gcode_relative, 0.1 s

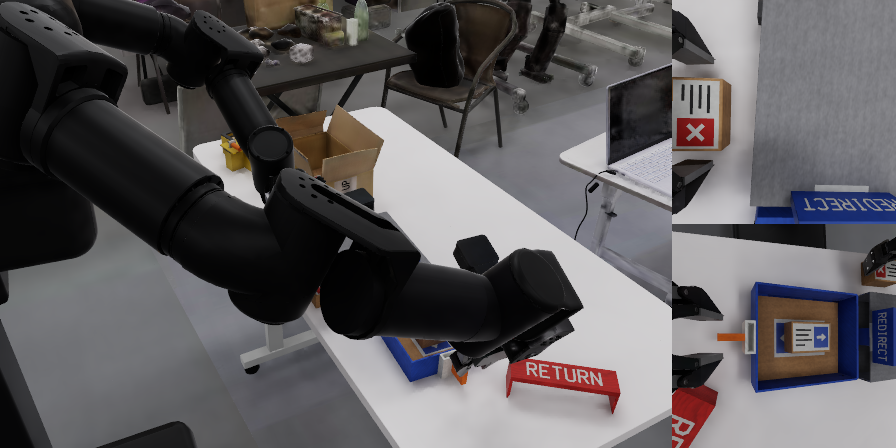R 490 -359 73, 2 43 -90, 100 -5 0, 33. L 380 -44 19, 17 0 -98, 1 -100 0, 90. Camera 39 -869 761, 34 75 -56, 91 -42 0

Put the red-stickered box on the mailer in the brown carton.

T1 G91 G1 X0.0 Y0.0 Z0.0 A0.0 B0.0 C0.0 S32.2
T2 G91 G1 X0.7 Y0.1 Z-2.7 A-0.1 B0.0 C0.2 S90.4
